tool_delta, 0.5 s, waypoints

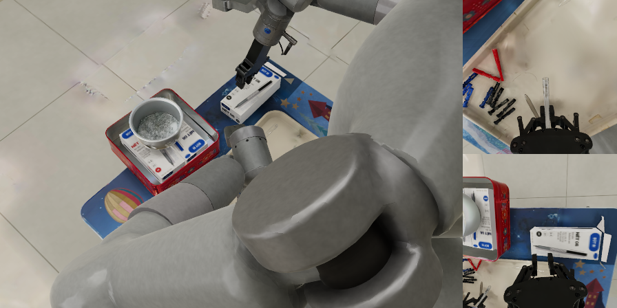R 32 895 710, -29 95 -7, 63 24 74, 19. L 37 965 404, 0 100 0, 97 0 24, 7. Camera 1003, 0 86 50, 100 0 0

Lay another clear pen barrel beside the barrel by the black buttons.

R500500500500500500501 L450470500500499489493
